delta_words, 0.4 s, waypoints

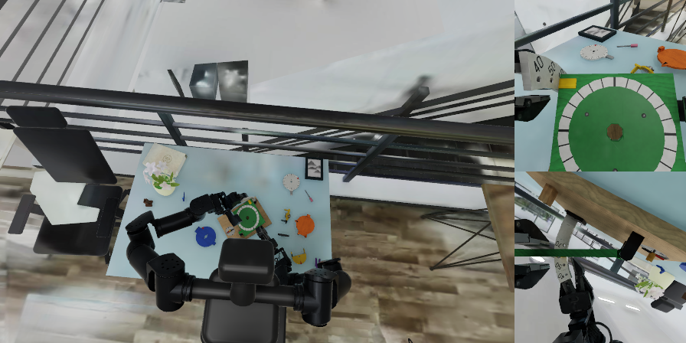R 39 1315 193, -51 0 86, -43 -87 -26, 23. L -49 1282 357, 60 71 36, -61 70 -36, 26. Camera 1427, 2 93 37, 100 -2 0

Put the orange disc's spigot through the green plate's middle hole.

R right 36 up 15 near 35 tipnear 3 cw 6 tipleft 12 open 1 L left 38 up 16 near 3 tipaway 0 open 2
